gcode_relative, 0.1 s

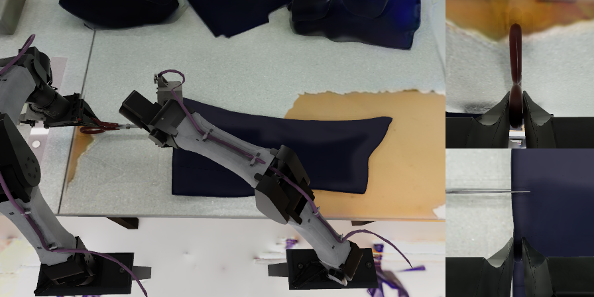R 332 102 72, 52 1 -86, 3 -100 1, 9. L 379 325 62, -1 -23 -97, 100 3 -2, 12. Camera -10 8 852, 37 -4 -93, -2 -100 4

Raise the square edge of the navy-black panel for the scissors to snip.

T1 G91 G1 X0.4 Y-0.3 Z0.1 A-0.1 B-0.1 C-0.1 S0.0
T2 G91 G1 X0.0 Y0.0 Z-3.0 A0.0 B0.0 C0.0 S0.0
